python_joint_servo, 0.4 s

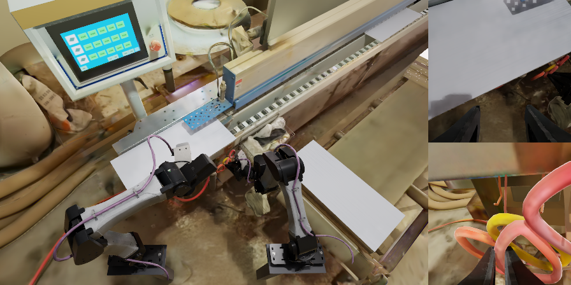R joints 16 143 49 70 -41 -1, 408 -63 87, 47 83 -30, 80 -54 -25, 7. L joints -57 79 76 -63 -38 -61, 253 106 372, 69 8 -72, 19 -98 7, 36. Camera -137 14 1123, 55 -1 -84, -1 -100 0
right.servo_j([0.288, 2.496, 0.860, 1.230, -0.722, -0.017])
right.gripper.move(0.007)
left.servo_j([-0.991, 1.386, 1.326, -1.100, -0.668, -1.068])
left.gripper.move(0.036)

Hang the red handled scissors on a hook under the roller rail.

right.servo_j([0.291, 2.536, 0.868, 1.234, -0.709, -0.010])
right.gripper.move(0.000)
